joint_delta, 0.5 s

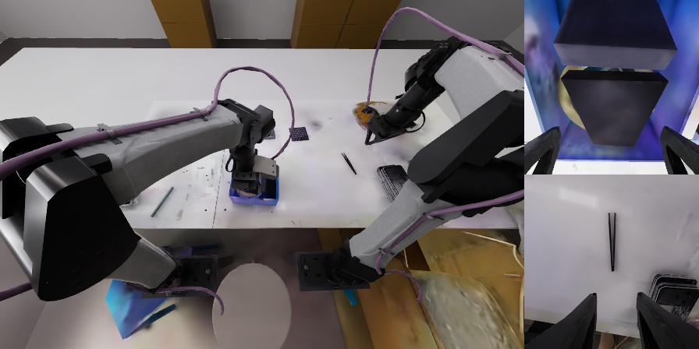R joints -24 120 113 -83 0 -39, 366 -395 153, 0 -1 -100, 26 -97 1, 31. L joints -37 106 80 -65 -1 57, 270 30 97, 0 2 -100, -100 6 0, 81. Camera 53 -6 550, 44 -3 -90, -3 -100 2

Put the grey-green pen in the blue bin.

R500500500500500500499 L666328418415501471496
